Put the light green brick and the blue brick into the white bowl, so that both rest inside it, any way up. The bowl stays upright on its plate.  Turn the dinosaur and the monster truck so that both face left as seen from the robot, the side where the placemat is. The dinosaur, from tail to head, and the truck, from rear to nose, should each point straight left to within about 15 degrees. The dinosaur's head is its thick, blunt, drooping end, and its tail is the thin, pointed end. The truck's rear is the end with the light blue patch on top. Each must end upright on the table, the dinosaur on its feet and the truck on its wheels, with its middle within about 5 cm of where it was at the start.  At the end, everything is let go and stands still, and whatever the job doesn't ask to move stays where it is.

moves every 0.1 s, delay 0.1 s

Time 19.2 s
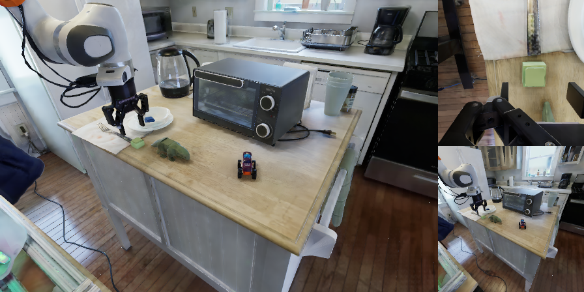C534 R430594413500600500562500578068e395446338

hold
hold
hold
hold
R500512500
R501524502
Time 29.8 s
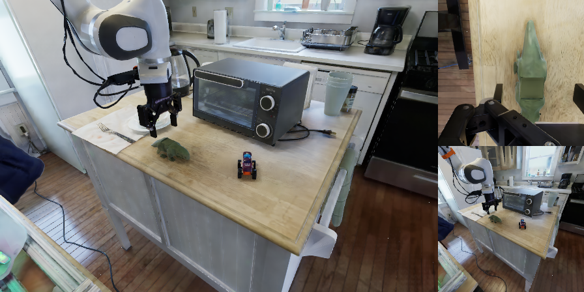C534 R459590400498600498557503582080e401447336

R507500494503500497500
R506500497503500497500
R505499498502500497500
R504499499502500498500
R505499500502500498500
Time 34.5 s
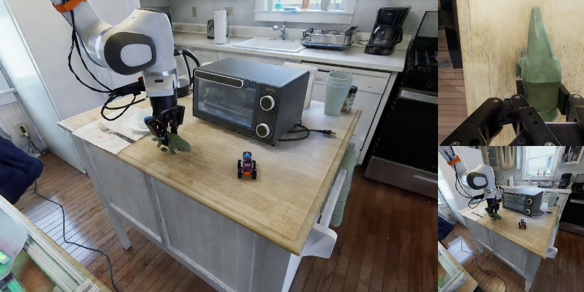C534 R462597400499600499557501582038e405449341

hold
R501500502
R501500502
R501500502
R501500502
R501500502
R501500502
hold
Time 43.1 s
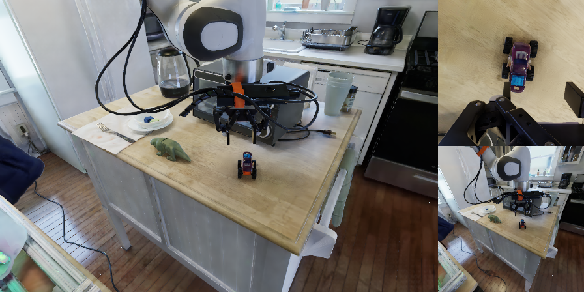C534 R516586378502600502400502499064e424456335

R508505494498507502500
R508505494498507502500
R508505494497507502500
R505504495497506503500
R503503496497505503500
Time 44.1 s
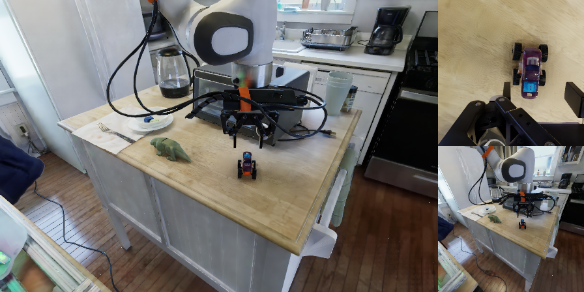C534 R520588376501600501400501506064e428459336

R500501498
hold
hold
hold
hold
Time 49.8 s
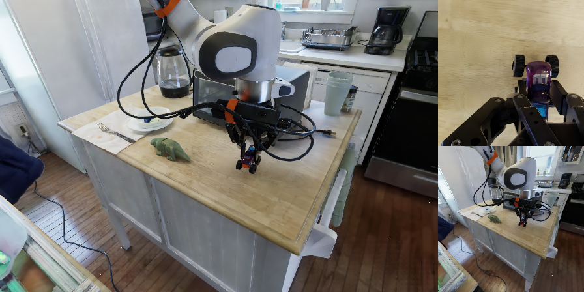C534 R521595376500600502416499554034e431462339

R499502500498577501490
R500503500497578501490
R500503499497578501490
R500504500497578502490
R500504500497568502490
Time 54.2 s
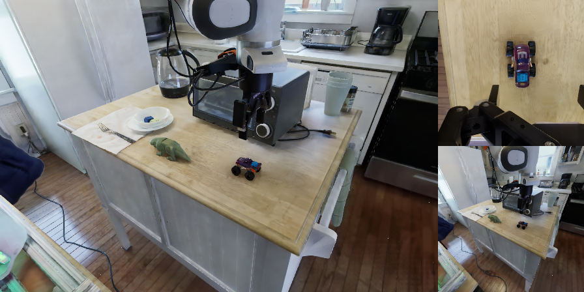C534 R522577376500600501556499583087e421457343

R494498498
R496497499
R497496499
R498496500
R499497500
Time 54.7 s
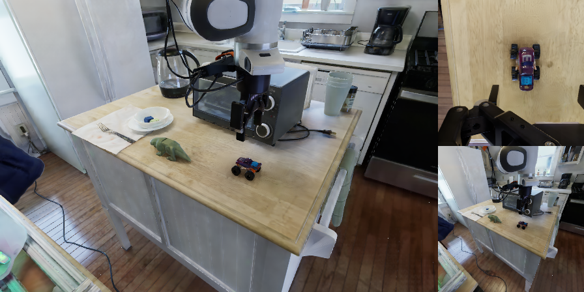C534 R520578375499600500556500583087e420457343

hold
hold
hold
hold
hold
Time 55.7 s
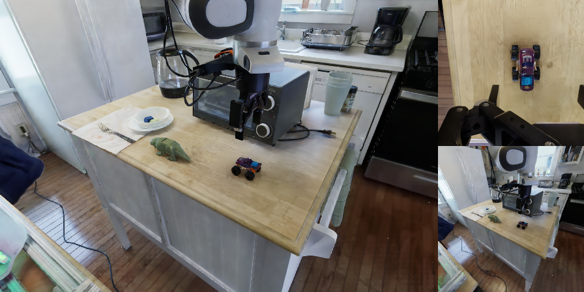C534 R520577375499600500556500583087e420456342

hold
hold
hold
hold
hold
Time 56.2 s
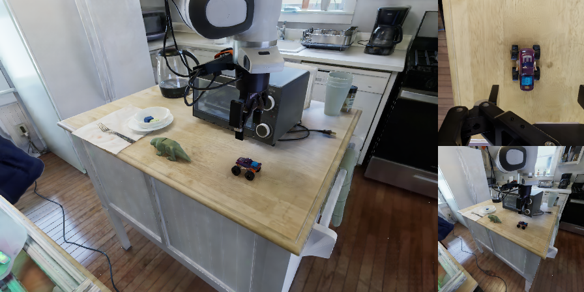C534 R520577375499600500556500583087e420456342

done
